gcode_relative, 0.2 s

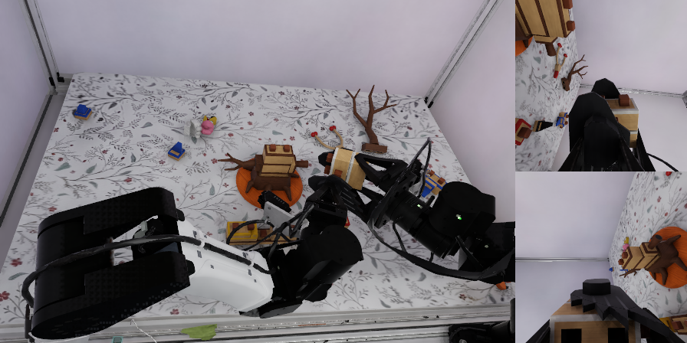R 265 -95 216, 84 51 -16, -11 -14 -98, 74. L 227 -32 204, 91 -40 -7, 11 7 99, 29. Camera -122 206 699, 62 -18 -77, -10 -98 15

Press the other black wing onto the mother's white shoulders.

T1 G91 G1 X0.0 Y0.0 Z0.0 A0.0 B0.0 C0.0 S61.4
T2 G91 G1 X1.7 Y-0.3 Z0.1 A0.3 B-0.1 C0.1 S17.4
